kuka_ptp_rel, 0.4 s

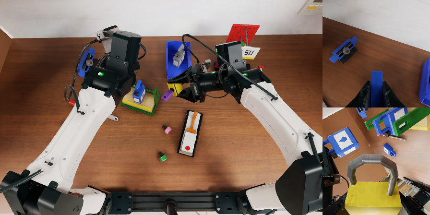R joints 15 96 76 -32 -57 72, 349 -4 237, 10 90 -43, -53 -32 -78, 44. L joints -20 91 83 -34 -32 -28, 441 178 280, 78 27 -57, 35 -94 4, 12. Camera 56 36 790, 37 1 -93, -1 -100 -1

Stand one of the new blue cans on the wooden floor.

R: GRIP(30.4)
L: PTP_REL {A1 -2.10, A2 -21.33, A3 -28.64, A4 13.58, A5 14.61, A6 13.09}
L: GRIP(0.0)
